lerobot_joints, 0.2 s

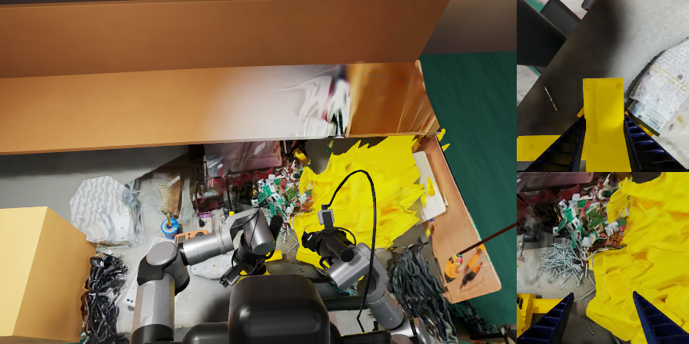R joints -14 -36 6 -143 -29 96 -58, 385 -205 185, 65 14 -74, 13 -99 -8, 74. L joints -70 22 -62 -86 74 105 -119, 275 35 82, -26 20 -94, 73 69 -6, 45. Camera 26 9 1241, 49 -3 -87, -6 -100 0
{"right_j1.pos": -13.8, "right_j2.pos": -35.6, "right_j3.pos": 5.7, "right_j4.pos": -143.0, "right_j5.pos": -29.1, "right_j6.pos": 95.6, "right_j7.pos": -57.9, "right_grip.pos": 71, "left_j1.pos": -70.4, "left_j2.pos": 22.2, "left_j3.pos": -62.1, "left_j4.pos": -86.0, "left_j5.pos": 74.0, "left_j6.pos": 104.6, "left_j7.pos": -119.5, "left_grip.pos": 43}

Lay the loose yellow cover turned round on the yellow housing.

{"right_j1.pos": -13.8, "right_j2.pos": -35.6, "right_j3.pos": 5.7, "right_j4.pos": -143.0, "right_j5.pos": -29.1, "right_j6.pos": 95.6, "right_j7.pos": -57.9, "right_grip.pos": 71, "left_j1.pos": -67.9, "left_j2.pos": 23.1, "left_j3.pos": -57.2, "left_j4.pos": -83.4, "left_j5.pos": 74.9, "left_j6.pos": 102.8, "left_j7.pos": -134.1, "left_grip.pos": 29}
